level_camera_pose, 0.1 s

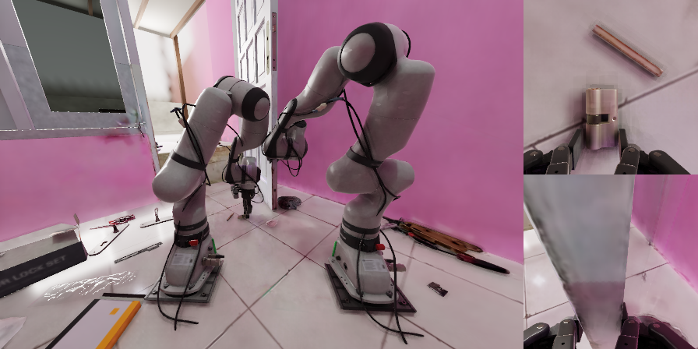R 66 212 993, -25 62 74, 95 1 32, 39. L -103 524 913, -10 99 -3, -31 0 95, 42. Camera 537, -1 28 96, 100 2 0
R516553498475562574595501532039 L474631478490599497469500595042

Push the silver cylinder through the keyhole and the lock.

R517553497475562574595500532000 L475630479491600497469500595043
